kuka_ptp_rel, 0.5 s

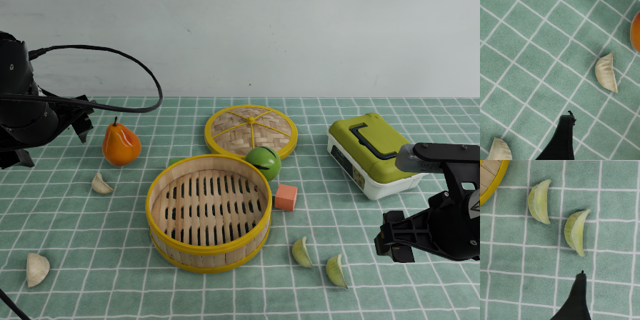R joints 24 70 -49 -3 48 21, 260 -192 143, 39 14 -91, 9 -99 -12, 69. L joints -7 93 -79 15 53 -48, 413 296 177, 46 16 -87, 54 -83 13, 71. Camera 14 27 513, 74 -2 -68, -2 -100 1

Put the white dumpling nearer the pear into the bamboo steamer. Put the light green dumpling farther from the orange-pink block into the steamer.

R: PTP_REL {A1 5.04, A2 11.87, A3 -8.07, A4 -2.42, A5 4.75, A6 8.14}
R: GRIP(68.1)
L: PTP_REL {A1 -0.81, A2 12.74, A3 -10.85, A4 0.70, A5 4.52, A6 -3.00}
L: GRIP(63.9)
